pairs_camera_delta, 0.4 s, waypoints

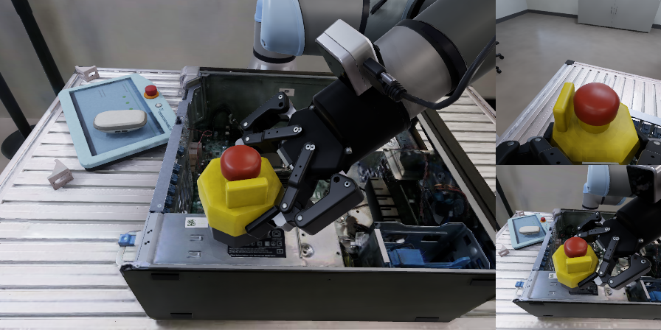R -10 35 313, -78 59 21, -36 -70 62, 79. Camera 480, 5 -69 -73

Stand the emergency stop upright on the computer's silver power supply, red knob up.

position x=+9 y=+22 z=+13 rotation rx=-1.6 ry=-0.8 rz=+1.3 grip=-41
